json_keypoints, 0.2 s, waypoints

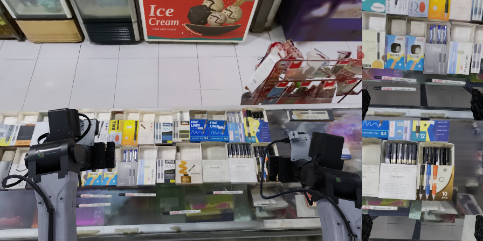R 272 -271 225, 47 2 -88, 0 -100 -2, 94. L 298 271 262, 35 -1 -94, 5 -100 2, 93. Camera 40 48 934, 48 -3 -88, -4 -100 1
{"right": {"points": [215.1, -273.6, 330.2, 272.0, -214.3, 225.9, 272.1, -328.1, 223.3]}, "left": {"points": [255.8, 271.2, 374.7, 300.5, 214.0, 263.6, 295.3, 327.3, 261.0]}}

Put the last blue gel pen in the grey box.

{"right": {"points": [216.0, -272.3, 330.5, 272.4, -214.0, 225.2, 271.9, -328.0, 223.7]}, "left": {"points": [221.3, 279.2, 420.6, 280.0, 222.5, 315.8, 276.1, 336.2, 313.8]}}
